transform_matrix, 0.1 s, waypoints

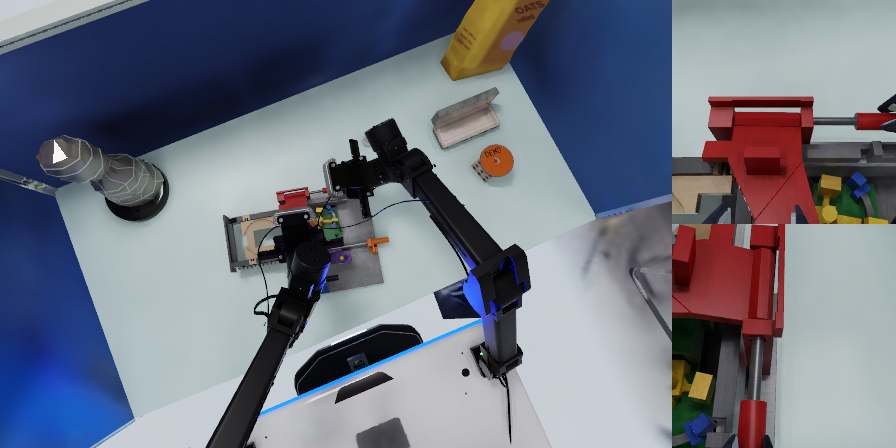R 487 -111 91, 18 71 -68, 98 -21 4, 11. L 432 -9 135, 76 -18 -63, -22 -98 1, 29. Camera 284 -35 968, 14 -6 -99, -37 -93 0
right matrix: 0.119 0.976 0.181 0.487 0.668 -0.214 0.712 -0.111 0.734 0.036 -0.678 0.091; gripper: 0.011
left matrix: 0.613 -0.220 0.759 0.432 -0.130 -0.976 -0.177 -0.009 0.779 0.009 -0.626 0.135; gripper: 0.029

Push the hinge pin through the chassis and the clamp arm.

right matrix: 0.110 0.976 0.189 0.488 0.667 -0.214 0.714 -0.110 0.737 0.047 -0.674 0.091; gripper: 0.000
left matrix: 0.609 -0.204 0.766 0.432 -0.125 -0.979 -0.161 -0.006 0.783 0.002 -0.622 0.137; gripper: 0.028
